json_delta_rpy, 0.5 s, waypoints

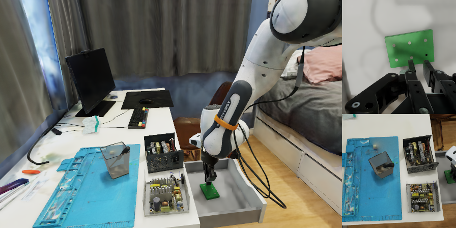R 527 43 -70, -1 0 -100, -93 36 0, 15. Camera -1 456 535, 83 -38 -40, -43 -90 -2

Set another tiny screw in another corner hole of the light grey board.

{"arm": {"position": {"x": 2.4, "y": 0.2, "z": -46.9}, "rotation": {"roll": 0.1, "pitch": -0.1, "yaw": 0.0}}}
